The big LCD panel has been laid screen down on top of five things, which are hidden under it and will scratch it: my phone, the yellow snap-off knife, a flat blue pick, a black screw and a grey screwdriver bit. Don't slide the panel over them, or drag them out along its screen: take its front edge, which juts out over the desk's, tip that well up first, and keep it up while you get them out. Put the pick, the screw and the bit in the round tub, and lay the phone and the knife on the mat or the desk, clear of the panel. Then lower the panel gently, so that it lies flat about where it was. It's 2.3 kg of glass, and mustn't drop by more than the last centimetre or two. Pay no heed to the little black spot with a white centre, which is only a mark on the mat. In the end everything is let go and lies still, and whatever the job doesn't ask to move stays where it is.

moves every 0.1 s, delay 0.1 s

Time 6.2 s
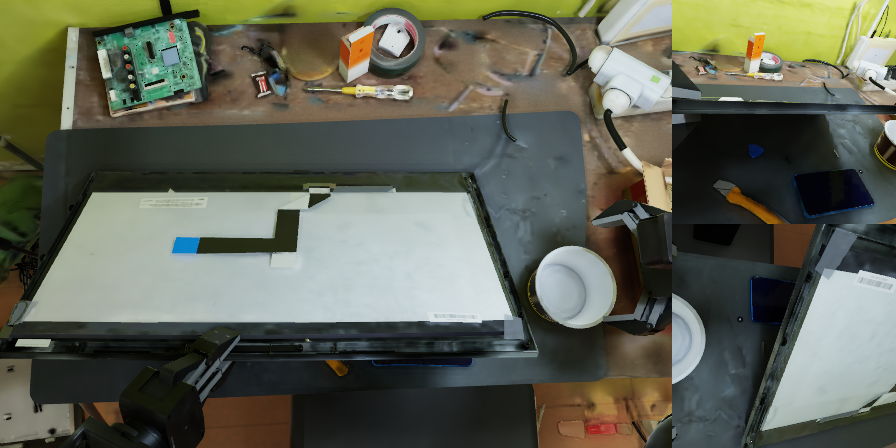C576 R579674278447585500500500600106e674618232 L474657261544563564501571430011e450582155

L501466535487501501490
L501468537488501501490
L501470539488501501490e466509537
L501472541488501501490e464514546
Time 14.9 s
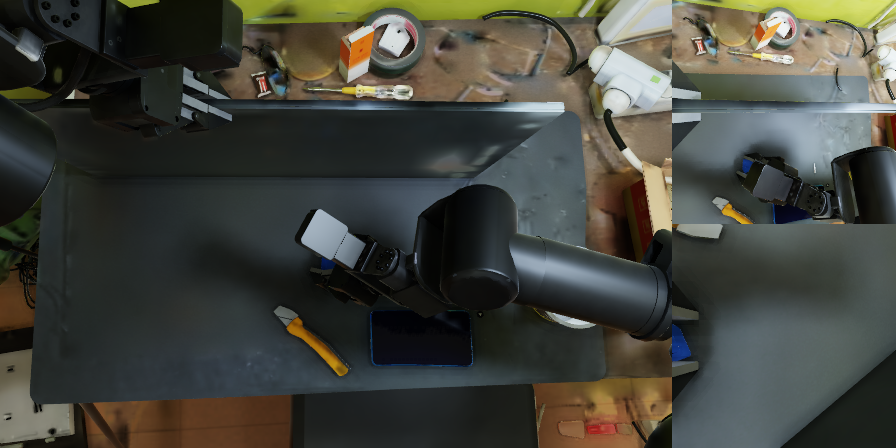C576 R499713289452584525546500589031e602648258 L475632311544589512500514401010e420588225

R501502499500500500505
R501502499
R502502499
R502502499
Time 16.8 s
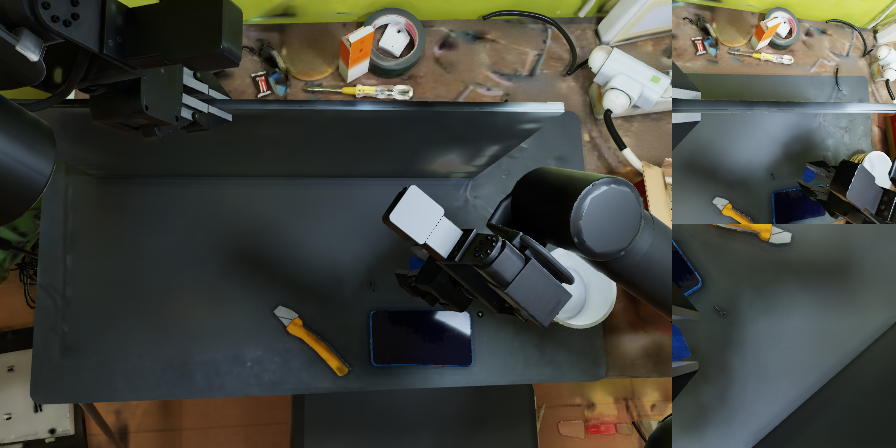C576 R535690282468593518559504581031e621649255 L475632311544589512500514401010e420588225

R567497498496505490500
R565496495495505491500
R565496496495506492500
R565497495495506492500e552464498
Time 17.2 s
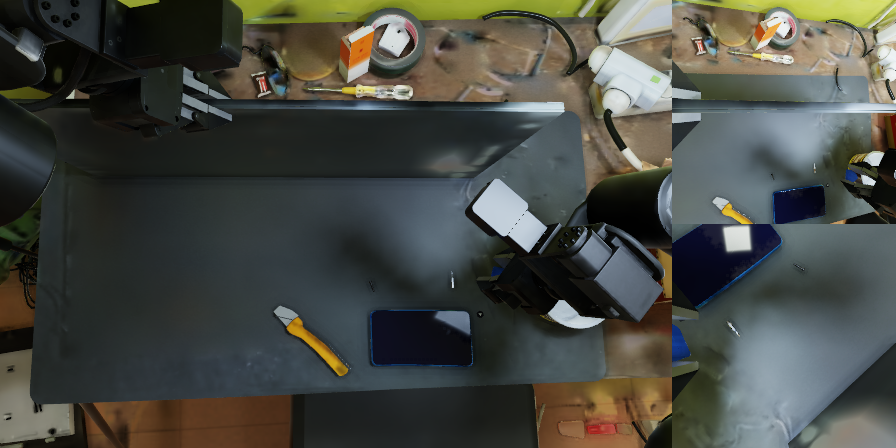C576 R562690280482598512565503576031e642639256 L475632311544589512500514401010e420588225

R559499496495506492500e546462499
R555500498496504491500
R537517497496504493500
R523531499496504495500
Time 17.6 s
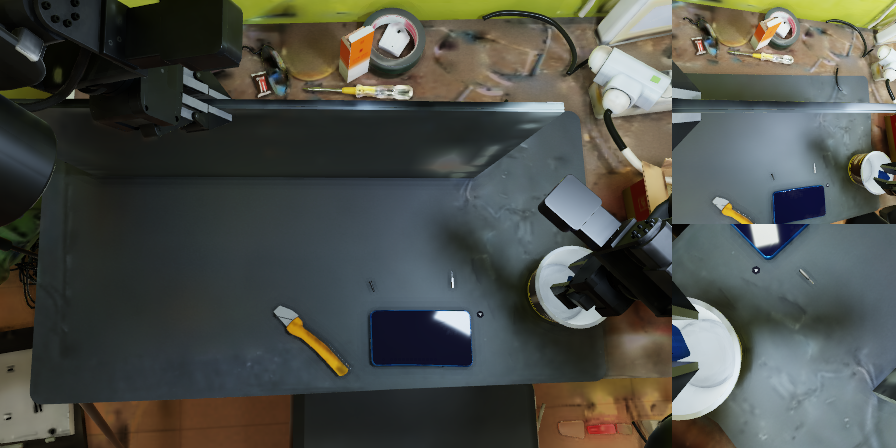C576 R584693278494600506571500571031e655630254 L475632311544589512500514401010e420588225

R510538498495504496500e498501502
R502538500497504497500e493502507
R499527502499502497500
R498518501
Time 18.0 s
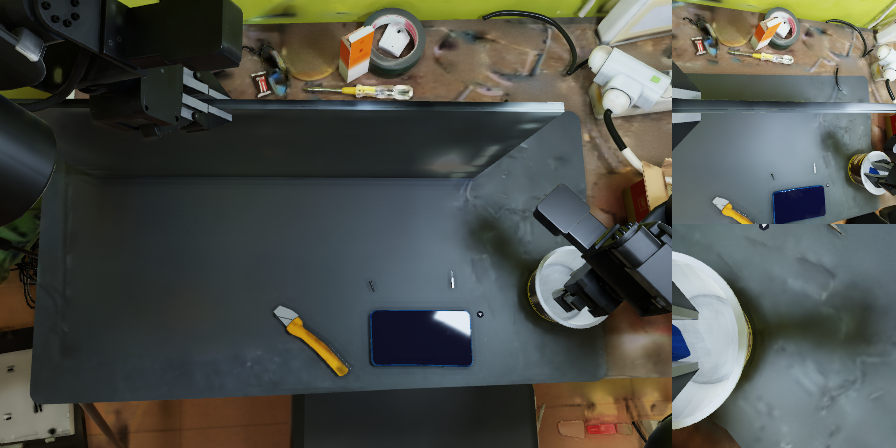C576 R587707277500600501574500567031e655631253 L475632311544589512500514401010e420588225

R498508501
R499502500
R498499501
R498499502
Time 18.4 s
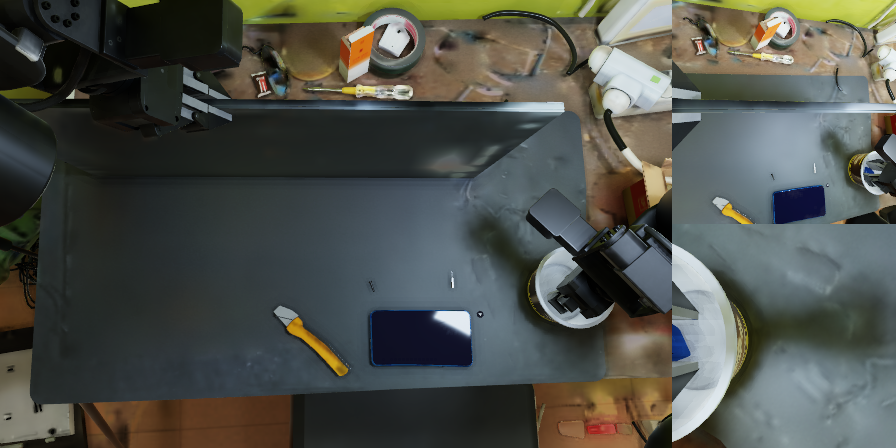C576 R586710277500600500574500567031e654632253 L475632311544589512500514401010e420588225

R498499502
R498499502
R499499502
R499499501
hold
hold
R500499501499500500514
R500499501499500500506
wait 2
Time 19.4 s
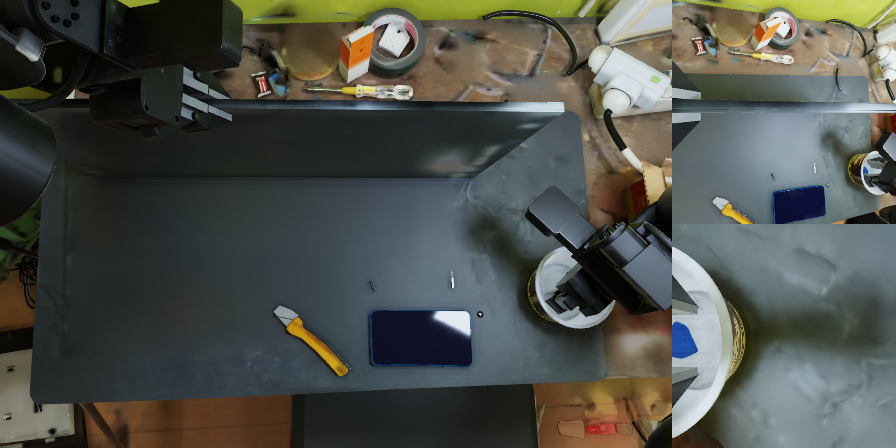C576 R586709278500600500574500567038e654632254 L475632311544589512500514401010e420588225

hold
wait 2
R500489500501501500500
R500478500501502501500
R499465501502503502500
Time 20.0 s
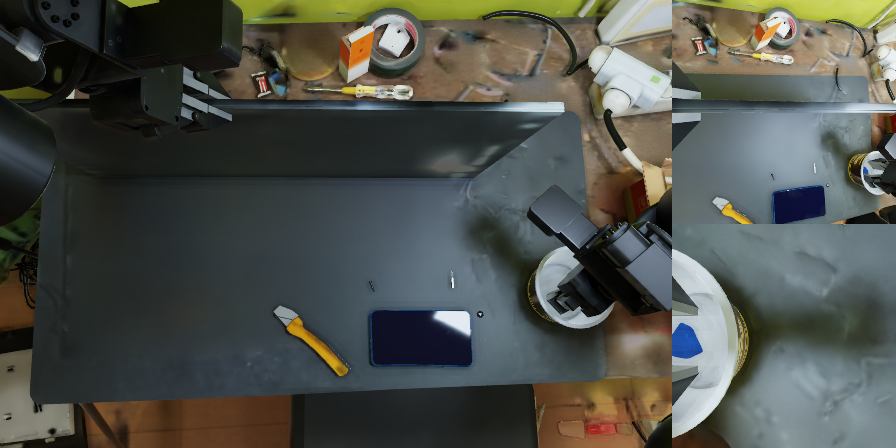C576 R586707277500600500575500566038e654631254 L475632311544589512500514401010e420588225

R499456503503504502500
R485462504504504502495e506480513
R473473504505504502495e496485518
R455490503505504503492
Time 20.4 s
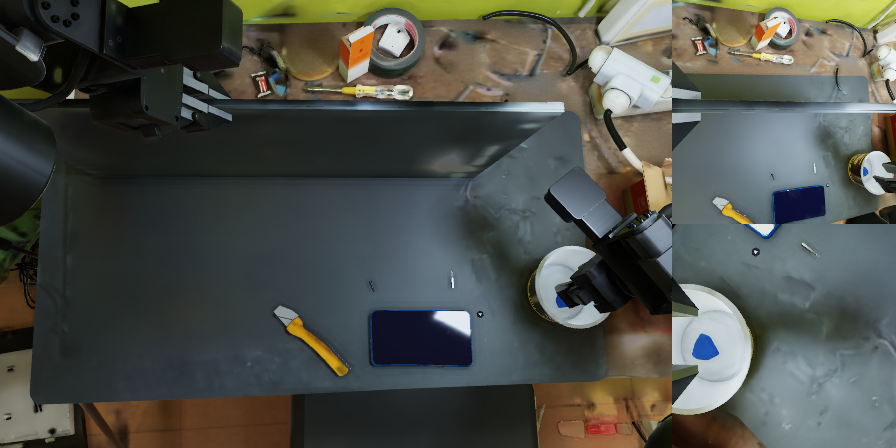C576 R582692278497600504579500561035e656626257 L475632311544589512500514401010e420588225

R442504503505505503494
R435511501504506504500
R434513500504506504500e453517520
R434513501504506503500e450512521
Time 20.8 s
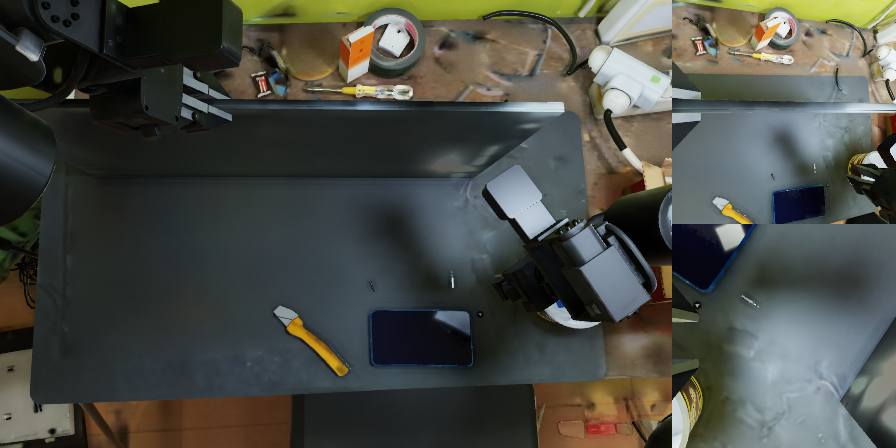C576 R555694280493599513585500553028e640633264 L475632311544589512500514401010e420588225

R435511503505505503500
R435512503505505503500
R435514501504506503500
R446514500502505502500e451503507
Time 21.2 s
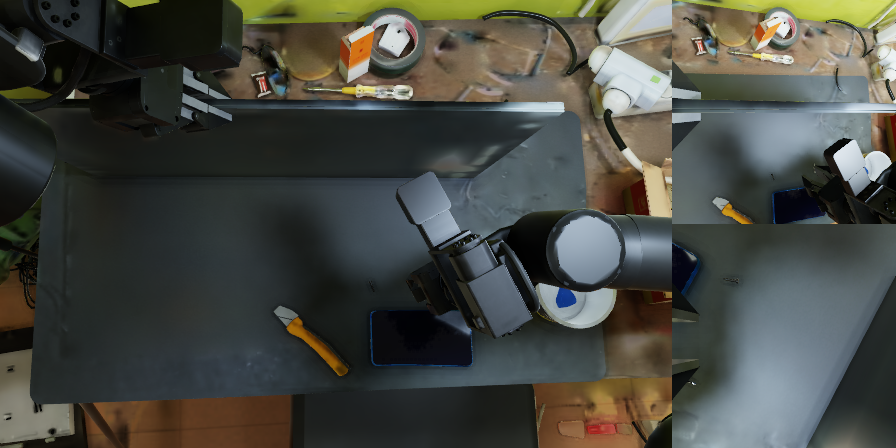C576 R529698282490597522589499546028e619637269 L475632311544589512500514401010e420588225

R457514499500504501500e459496508
R477513503500502499500
R489512501498501499500
R497508501
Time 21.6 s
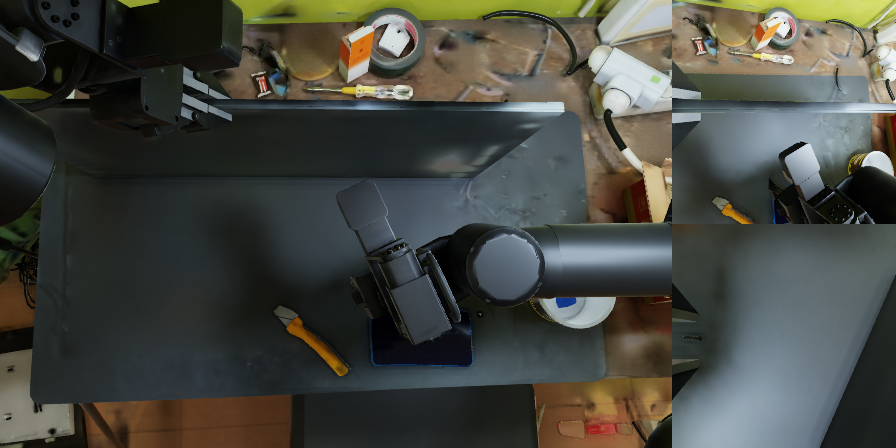C576 R517704282490597521591500542028e606638270 L475632311544589512500514401010e420588225

R499502500e498496504
Re499496504
hold
hold
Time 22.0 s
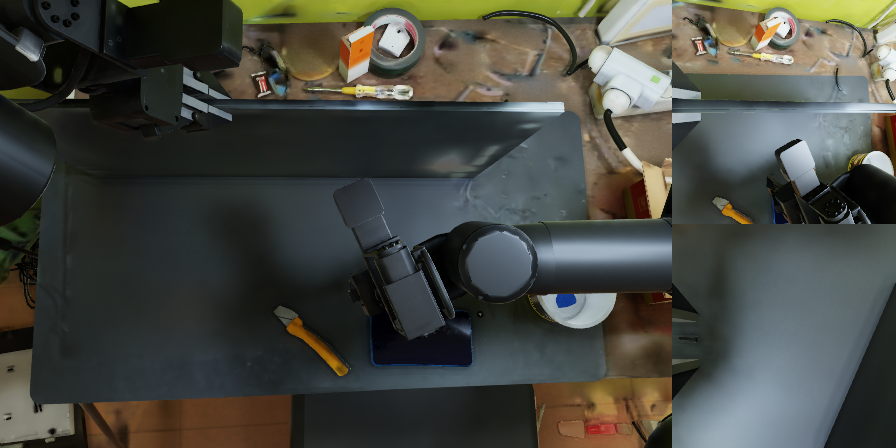C576 R517704282491598520591500542028e605637271 L475632311544589512500514401010e420588225

hold
R498508500
R498515500
R500520499
R500520499
